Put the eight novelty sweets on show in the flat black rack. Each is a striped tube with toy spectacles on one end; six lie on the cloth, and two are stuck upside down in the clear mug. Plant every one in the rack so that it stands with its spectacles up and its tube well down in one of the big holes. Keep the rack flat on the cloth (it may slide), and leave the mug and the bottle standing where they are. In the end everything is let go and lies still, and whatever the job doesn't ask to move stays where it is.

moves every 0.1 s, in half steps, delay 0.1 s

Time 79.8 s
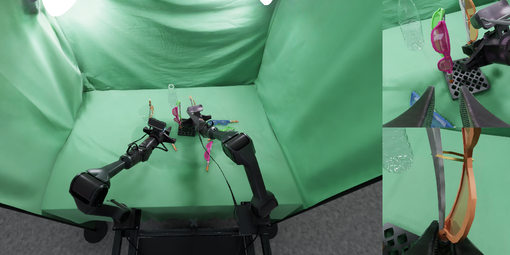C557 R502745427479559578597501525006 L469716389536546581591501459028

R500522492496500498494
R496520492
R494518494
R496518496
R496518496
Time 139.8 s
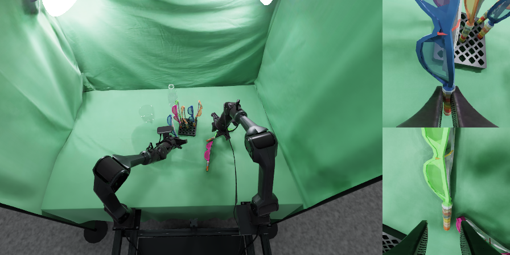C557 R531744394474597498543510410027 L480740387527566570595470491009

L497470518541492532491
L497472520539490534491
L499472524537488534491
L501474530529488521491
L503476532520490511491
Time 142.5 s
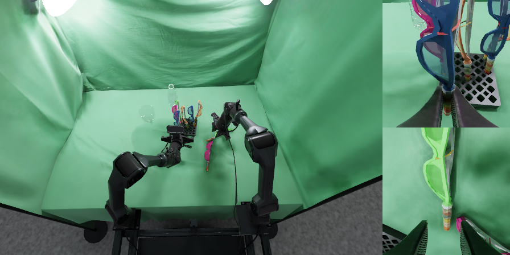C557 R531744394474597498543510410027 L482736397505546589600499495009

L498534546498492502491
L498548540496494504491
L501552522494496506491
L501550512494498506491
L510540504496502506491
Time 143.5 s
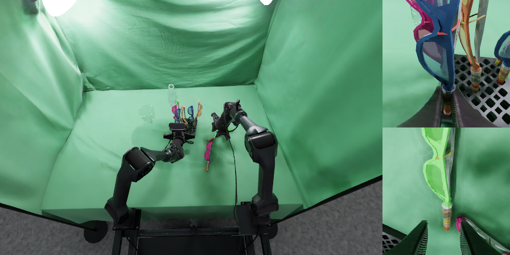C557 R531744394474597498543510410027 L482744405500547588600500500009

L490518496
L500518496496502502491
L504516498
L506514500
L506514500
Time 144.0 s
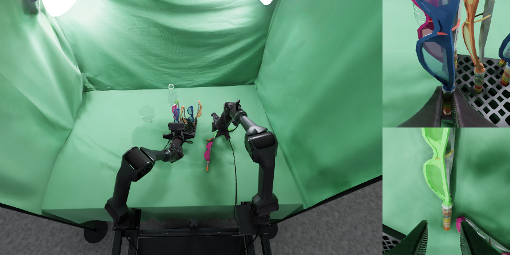C557 R531744394474597498543510410027 L481744406499547588600500501009

L506514502498502502491
L504518496508502500491
L502520494516500501491
L502522490522500501491
L503524484524502503491
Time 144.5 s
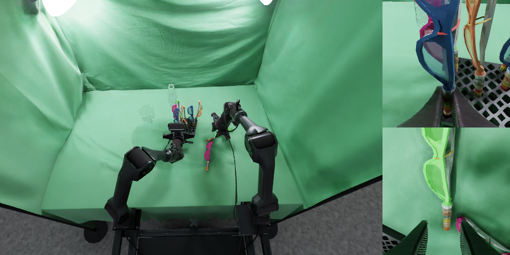C557 R531744394474597498543510410027 L481744407498540592600499503009

L505522486514504503491
L504518490504504502491
L504514494492504504491
L504514494486504503491
L504514494488504503491
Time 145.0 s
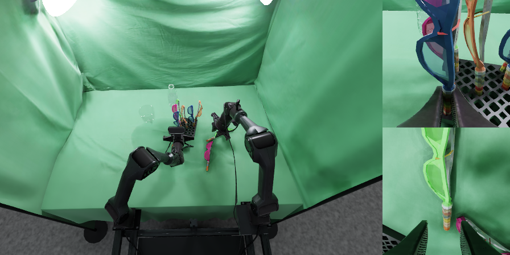C557 R531744394474597498543510410027 L481746405499536593600500501009

L504510496492504502491
L504508496
L504506498
L502506498
L502506498
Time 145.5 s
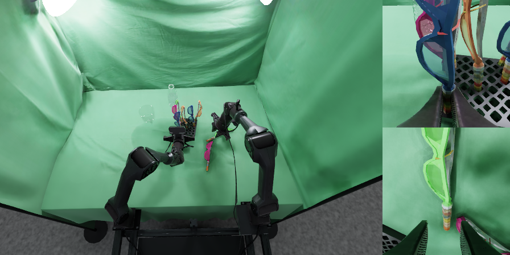C557 R531744394474597498543510410027 L482746405499539592600501500009

L502504498
hold
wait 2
R502488494508494500500 L500500500500500500519
R504476490514486499500 L500500500500500500519
R511462474524474495500 L501496484498502502515
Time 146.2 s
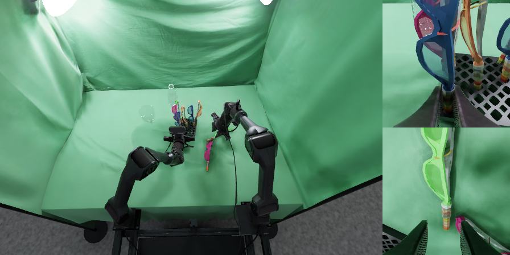C557 R532742393475597499544510411027 L482747405499539592600501500025

R518454465532466493500 L501492468498504502500
R520452455536462492500 L499488444496510504500
R520454453536460492500 L499486426494512506500
R518456453536460492500 L501486428486516495500
R518458455536460492500 L505486438481518485500
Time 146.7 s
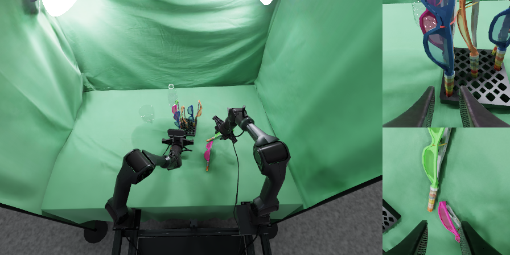C557 R536733384477596513564525428027 L481743396504542591600502494028

R518460457538462490500 L507490442471518477500
R516460459538462490500 L511492440467520473500
R516462463538464490500 L511494438465520472500
R514462467540464490500 L513496439463518472500
R511464470541464488500 L517496437463518474500
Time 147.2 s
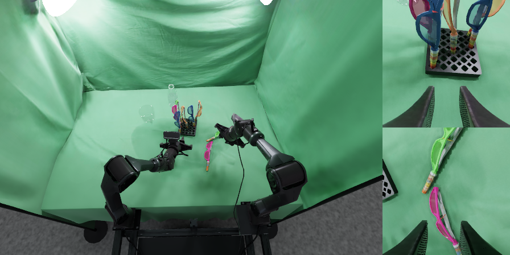C557 R539724375477592531581535453027 L484739384525557578597480483028

R511464472541464488500 L521498437461518476500
R509462474543464486500 L525500437459518480500
R509462476543466486500 L527500439457520482500
R507464478543466486500 L533500441457520486500
R507464480543468486500 L538496446456518488500
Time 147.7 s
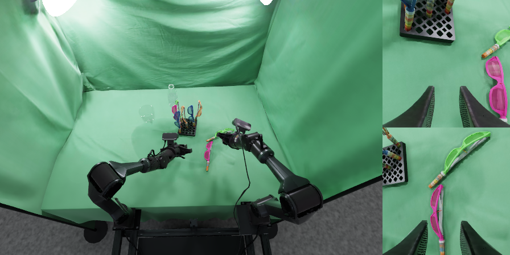C557 R542717369476584548591537483027 L489738372543571556590460480028

R505464482543468486500 L546492450456520492500
R503462484545468484500 L550492452456520496500
R503462488545468484500 L554494456456518504500
R503462488545470482500 L556500460456520510500
R500462490545472482500 L558508465457520516500
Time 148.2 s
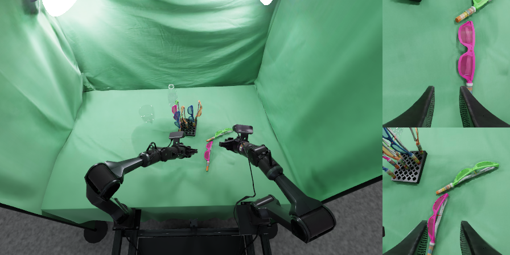C557 R543710365471571564595528512027 L499735364551581527586452482028

R500462490545474482500 L562514465457520520500
R500462490545474480500 L566516467461520526500
R500464490543476480500 L563518471465518530500
R498472492533482485500 L545518478475514525500
R498478492527486489500 L535522484481510523500
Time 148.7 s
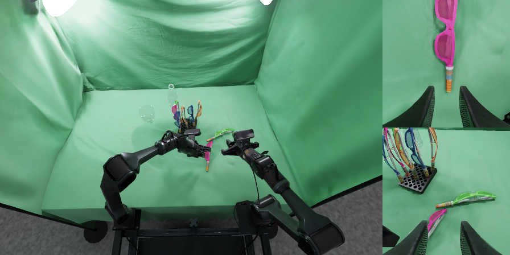C557 R543703363468557576594511532027 L512736359540592500590461482028

R500482492522488493500 L531524487485508523500
R500486492520490493500 L531522489487506521500
R500486492518492495500 L526520491489506520500
R500488494514494499500 L518518491491504516500
R500492498510496498500 L514520493491504516500
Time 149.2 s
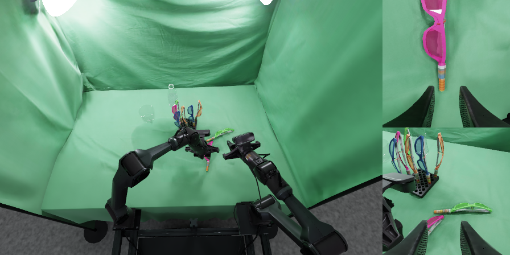C557 R544701361466551579592502539027 L518739358528596492594471481028

R498494500508498500500 L512522493491502516500
R498496502 L512524493491502518500
R500496502 L510526492491502518500
R500496500 L508522492493502514500
R500496500 L504518492496502510500
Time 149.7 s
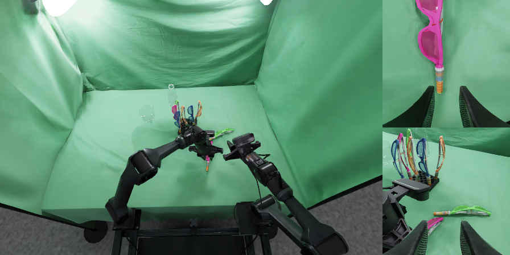C557 R543701361465549580592501540027 L520741358519597487596478481028

L502512494498500506500
L502510494
L502508494
L502508494
L502508496
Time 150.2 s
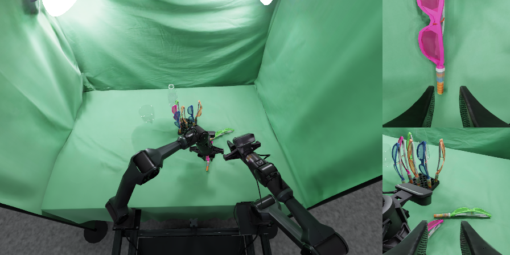C557 R543700361465548580592501539027 L520742358518598487596480482028

L502506498
hold
hold
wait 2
L496518498498502504500
L492534496496502506500
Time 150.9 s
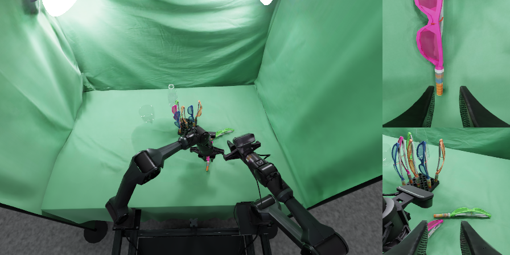C557 R543700361465548580592501539027 L520743357517598487596481482028

L492532496496500506500
L494536494496500506500
L494536492496502506500
L496536492496502506500
L496534492496502506500
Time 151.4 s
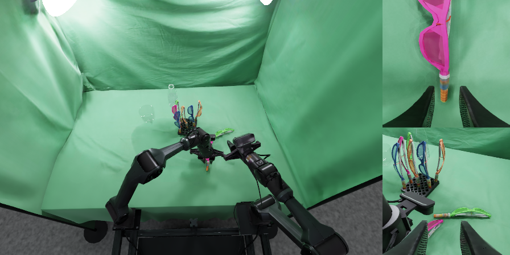C557 R543700361465548580592501539027 L519749356513598483597484482028

L498530494
L498524496
L500522496498502502500
L500522496
L500522496498502502500
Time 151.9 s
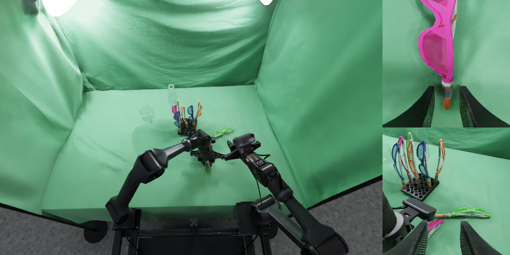C557 R543700361465548580592501539027 L519754355510598481597486482028

L500516496
L500510498
L502506500
L500506500
L500506500
L500504500
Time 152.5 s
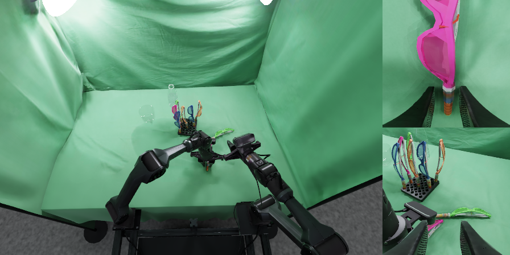C557 R543700361465548580592501540027 L519755355510598481597487481028

L500504500
hold
hold
hold
R496504508492502504500 L500502500500500500472
R493508514484506507500 L500502500498500500472
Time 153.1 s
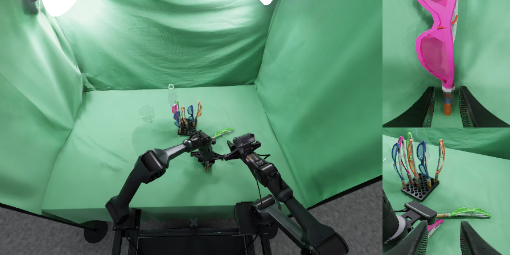C557 R543701361465549580592502539027 L519755355510598481597486481012

R491512518473512515500 L498502498498500502486
R491518520465518518500 L498500498498500502491
R493524518461524522500 L498490500500500492491
R495526516461524522500 L498480502505500480491
R495528516461524520500 L494472508511498468491
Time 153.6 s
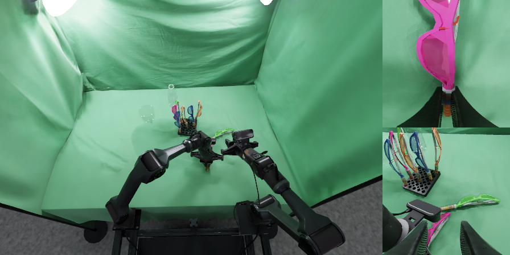C557 R542704364467560573595519526027 L519755355513598482597484480009

R493528516461524518500 L491462518516494459491
R493530516461526518500 L491454530524492455491
R493530516461528518500 L492450536530490453491
R493532518459528518500 L490448540536488456491
R493530520461530518500 L488450542540486460491
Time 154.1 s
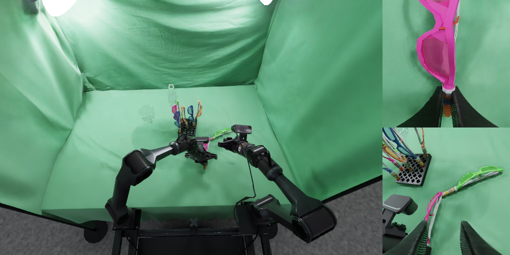C557 R541712367472576559594534501027 L515751358540592498590461479009

R491532522461530516500 L486452545544486466491
R489532522461530516500 L484452547547484472491
R489534524461532514500 L480452549551484478491
R487534525461532514500 L478452549551482482491
R487534527461532514500 L478454549553484486491
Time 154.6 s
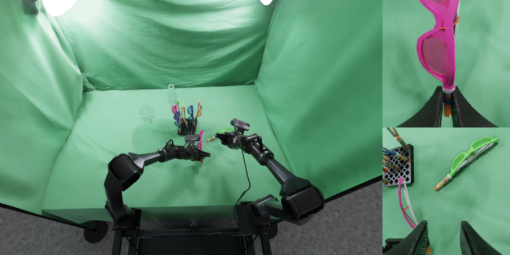C557 R539719371476586546589538476028 L510746365550582526586455475009

R487534527461532514500 L478454547552484490491
R485534529463532512500 L478456545552484496491
R483536531463534512500 L476456545552482502491
R482536535463536512500 L472458547552480508491
R482538535463536512500 L470458547550478510491
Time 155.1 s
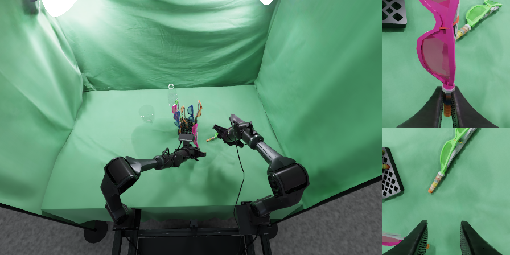C557 R536726378478593530578535449028 L505742373545569557589466469009

R480538537463536512500 L470460547548478512491
R478540539464536510500 L468466547545478516491
R476542541464536510500 L466474549541476520491
R476542541464536510500 L464476548539474522491
R476542539465536510500 L464476554535472522491
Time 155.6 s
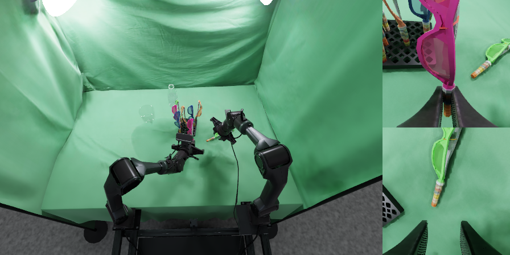C557 R532735387477596514561525425028 L498738382527553580596488475009

R478540535470534509500 L467472557531472515491
R483532523474526507500 L476472549526476511491
R487522513480520507500 L484478543518482503491
R492514506484514505500 L488484540510486498491
R494510502488510503500 L492486536506490496491
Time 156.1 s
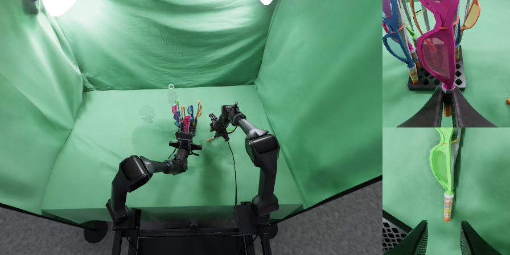C557 R529742393476597504546516413028 L494737390511543589599501487009

R496508502488508503500 L492486534506490494491
R496508500490508504500 L493484532506490494491
R496506500490508504500 L495484528506492494491
R496506500492508504500 L493484528504492494491
R496506500490506504500 L493484528504492494491
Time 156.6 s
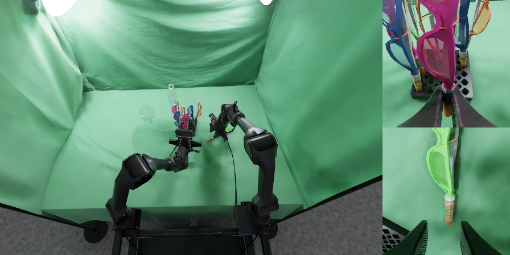C557 R528743393476597502542512410028 L492738394507542590600501491009

R496504500492506504500 L495484524504494494491
R498502500494504504500 L497484518504494494491
R498500498494504502500 L499484512504496494491
R498500498494502502500 L502482510504496494491
R498500498494502502500 L502482510504496494491
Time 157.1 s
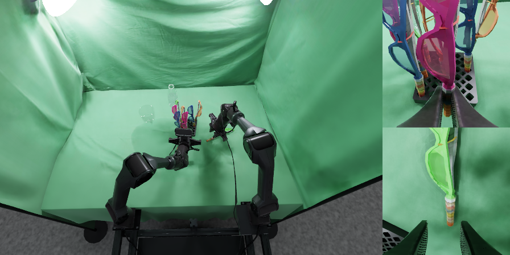C557 R528744394475597501541511409028 L491738396506542590600501493009

L502482510504496494491
L500484508504498496491
L498490504
L498494502
L500494502
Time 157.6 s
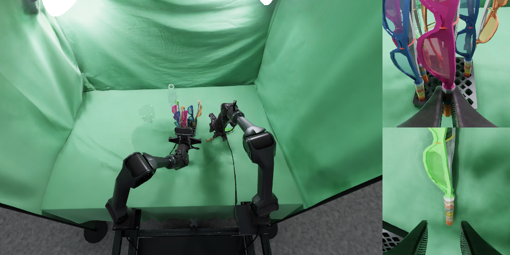C557 R528744393475597498540509409028 L491737397505541591600500494009

L502496500
L502496500
L502496500
L502496500
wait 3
L501506516500498500491
L501516532500494500491
L498530538500492502491
L496550534496494504491
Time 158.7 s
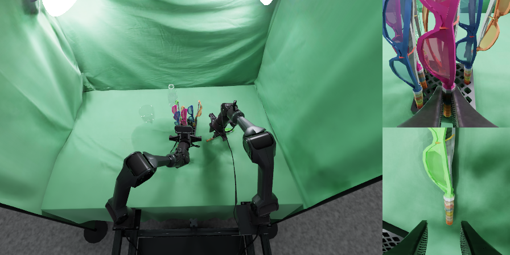C557 R528744393475597498540509409028 L492737401504539592600498497009

L497554520494496508491
L497550512494498508491
L508540504496500506491
L514530501496502504491
L504522498
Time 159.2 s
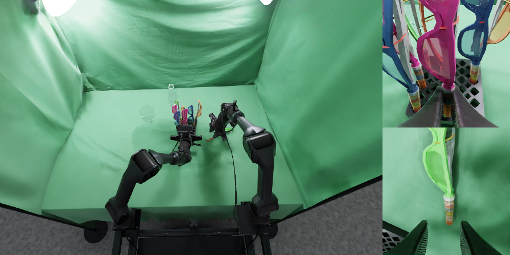C557 R528744393475597498540509409028 L492744404501541591600500499009

L490518498496500504491
L482518497496498504491
L476518497496498506491
L486518495496498504491
L498516496
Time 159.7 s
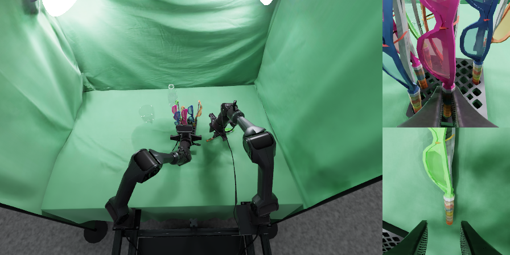C557 R528744393475597498540509409028 L491744404500542591600500500009

L504512498
L504512500498502502491
L502512500
L502516500
L502516496508500502491
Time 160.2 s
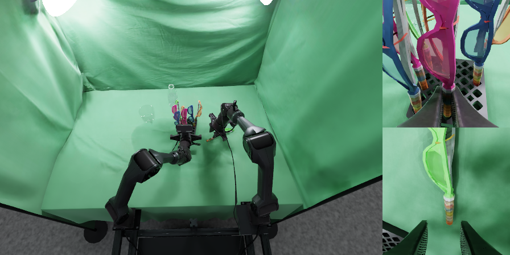C557 R528744393475597498540509409028 L491744405500541591600500500009

L502518494518500501491
L502520490524500501491
L501524486526502503491
L501522486514502505491
L501520488502502504491
